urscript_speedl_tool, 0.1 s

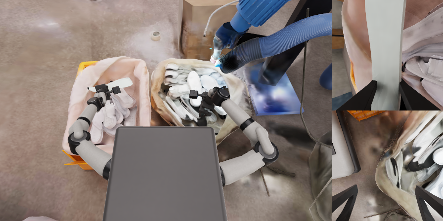R 212 932 609, -26 97 1, 24 5 97, 89. L -368 1016 814, 1 59 81, 22 79 -57, 23. Camera 1426, 1 84 54, 100 -1 0

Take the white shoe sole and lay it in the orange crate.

speedl(in_tool([0.005, 0.000, 0.000, 0.00, 0.00, 0.00]), a=5) # right
rq_move(2) # right
speedl(in_tool([-0.016, 0.080, 0.061, 0.00, 0.00, 0.00]), a=5) # left
rq_move(255) # left
